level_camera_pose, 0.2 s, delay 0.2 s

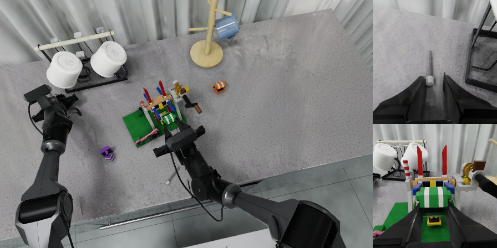R -55 656 290, -48 14 87, 87 1 48, 30. L -478 746 419, -48 54 69, 82 1 57, 25. Camera 759, -1 92 40, 100 1 0
R486664322452514587587501548030 L380687355452554569582501557025

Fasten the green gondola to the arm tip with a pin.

R486664322452514587588501548000 L379687355452555568581499558025
